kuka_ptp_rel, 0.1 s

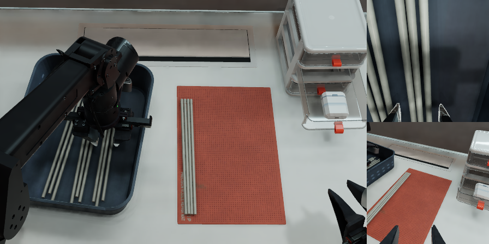R joints -18 29 30 -24 -40 -16, 247 -264 220, 86 40 -33, 42 -91 -1, 28. L joints -26 140 126 -76 -1 -20, 428 102 26, -3 1 -100, -9 -100 -1, 33. Camera 4 0 861, 49 -5 -87, -2 -100 5

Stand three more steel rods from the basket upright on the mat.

R: GRIP(28.3)
L: PTP_REL {A1 -0.01, A2 -0.02, A3 -0.19, A4 0.14, A5 0.00, A6 -0.01}
L: GRIP(32.7)
